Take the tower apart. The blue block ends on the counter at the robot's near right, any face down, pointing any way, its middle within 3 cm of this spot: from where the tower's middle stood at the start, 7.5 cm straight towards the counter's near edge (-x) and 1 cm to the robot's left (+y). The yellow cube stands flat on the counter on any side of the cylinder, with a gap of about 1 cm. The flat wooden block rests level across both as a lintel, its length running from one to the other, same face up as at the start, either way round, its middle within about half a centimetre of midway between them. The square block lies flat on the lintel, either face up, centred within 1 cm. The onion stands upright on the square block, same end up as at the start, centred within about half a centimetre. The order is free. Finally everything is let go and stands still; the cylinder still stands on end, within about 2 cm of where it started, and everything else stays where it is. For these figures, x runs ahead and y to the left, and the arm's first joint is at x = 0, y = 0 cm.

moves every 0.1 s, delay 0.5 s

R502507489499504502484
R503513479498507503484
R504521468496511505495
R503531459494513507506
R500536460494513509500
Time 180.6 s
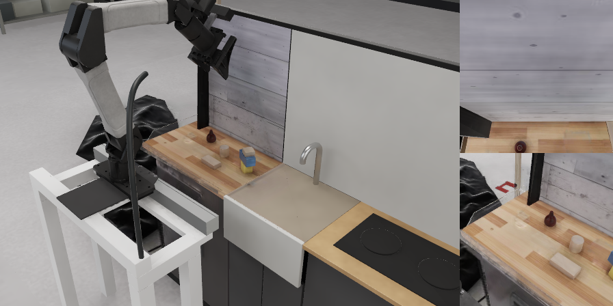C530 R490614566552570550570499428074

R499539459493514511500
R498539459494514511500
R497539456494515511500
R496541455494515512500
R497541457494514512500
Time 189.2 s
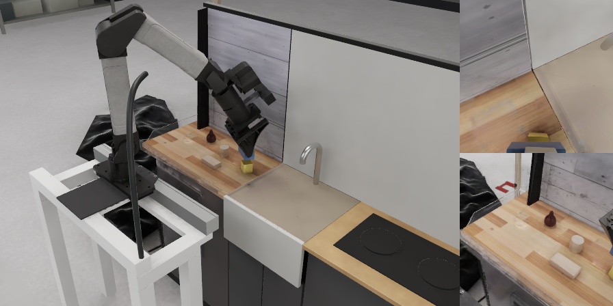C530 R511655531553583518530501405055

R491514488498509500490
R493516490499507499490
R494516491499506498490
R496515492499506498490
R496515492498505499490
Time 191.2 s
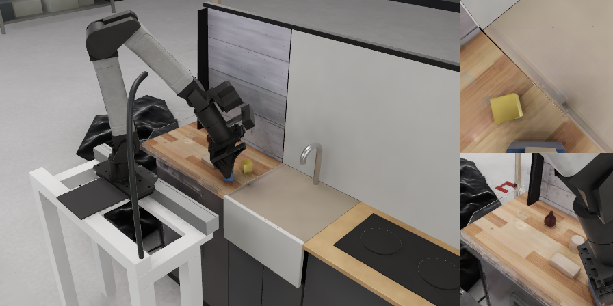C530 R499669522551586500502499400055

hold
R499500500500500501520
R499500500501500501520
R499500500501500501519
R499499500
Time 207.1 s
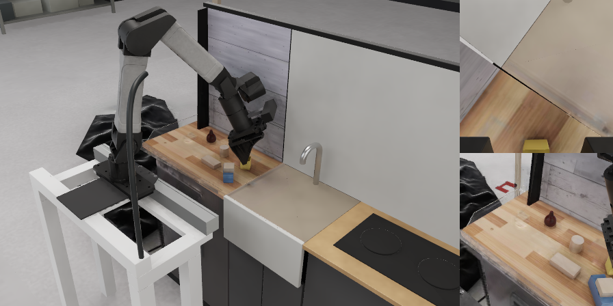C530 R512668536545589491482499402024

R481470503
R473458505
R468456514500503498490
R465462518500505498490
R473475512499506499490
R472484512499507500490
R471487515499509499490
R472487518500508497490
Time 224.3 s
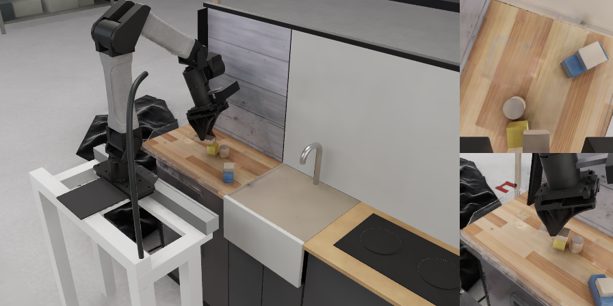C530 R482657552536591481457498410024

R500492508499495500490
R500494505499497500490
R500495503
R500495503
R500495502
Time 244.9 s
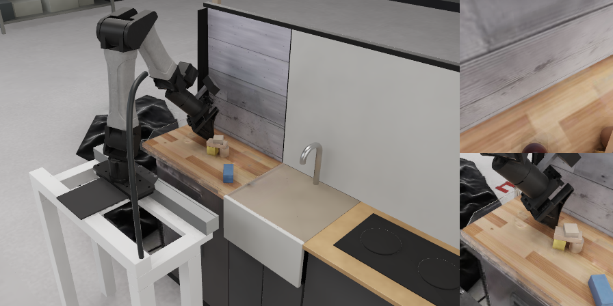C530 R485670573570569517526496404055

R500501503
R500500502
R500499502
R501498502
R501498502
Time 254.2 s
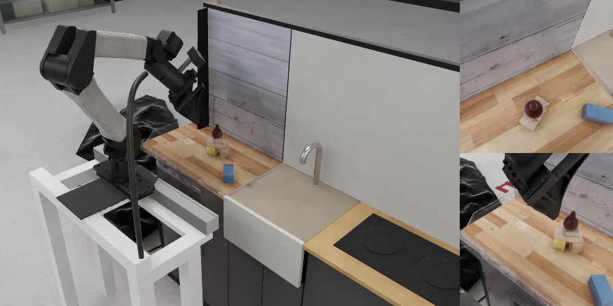C530 R475640550568571517526498404074

hold
hold
hold
hold
hold
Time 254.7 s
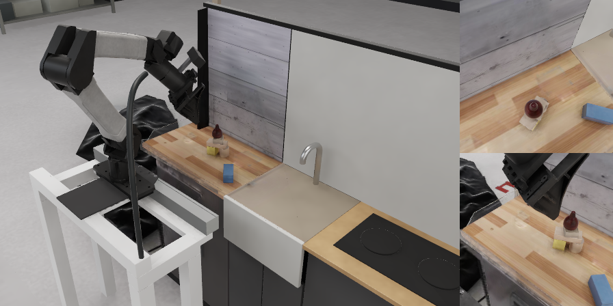C530 R475640550568571517526498404074

hold
hold
hold
hold
hold
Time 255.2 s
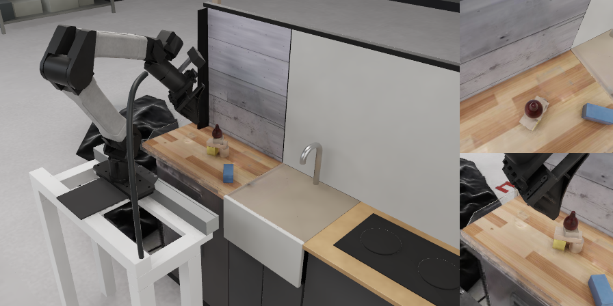C530 R475640550568571517526498404074

done
